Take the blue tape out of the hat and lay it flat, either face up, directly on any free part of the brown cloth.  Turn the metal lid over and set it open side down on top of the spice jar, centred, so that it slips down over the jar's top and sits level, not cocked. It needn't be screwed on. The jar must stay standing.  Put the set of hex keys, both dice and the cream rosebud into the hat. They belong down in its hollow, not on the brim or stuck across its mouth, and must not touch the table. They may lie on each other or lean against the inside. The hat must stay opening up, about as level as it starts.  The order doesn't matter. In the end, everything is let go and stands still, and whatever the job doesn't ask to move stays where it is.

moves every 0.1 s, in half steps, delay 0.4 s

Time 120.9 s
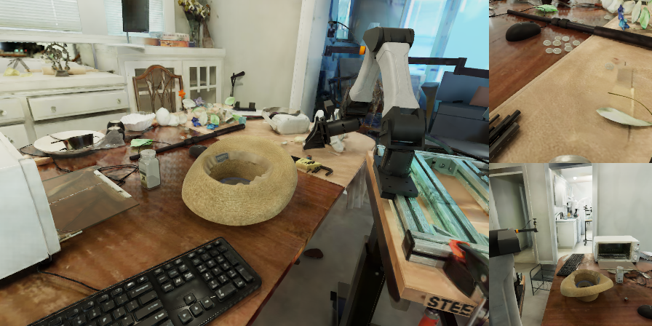C524 R561589494408535516517498599041

R506508500494502500490
R506508500494502500490
R507508501494502500490
R507508501494502500490
R506508503
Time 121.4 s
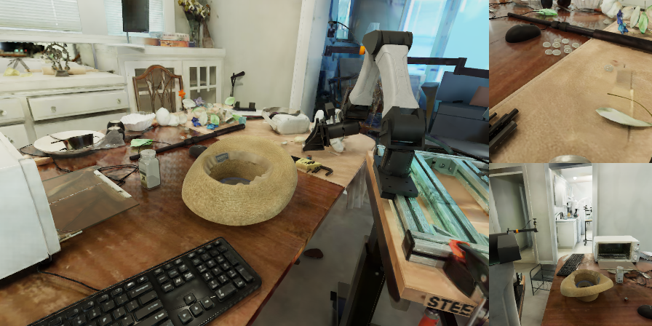C524 R560591495407532517516497599041

R506508505
R506508505
R504508504
R504508504500502494490
R504508504500502494490
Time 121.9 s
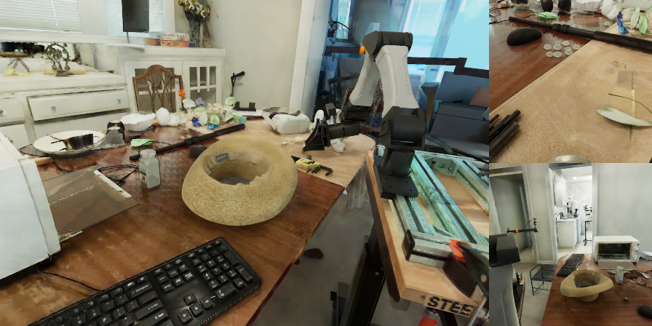C524 R560591494406530516516498599041

R504506504
R504506504
R504506504
R503504503
R503504503
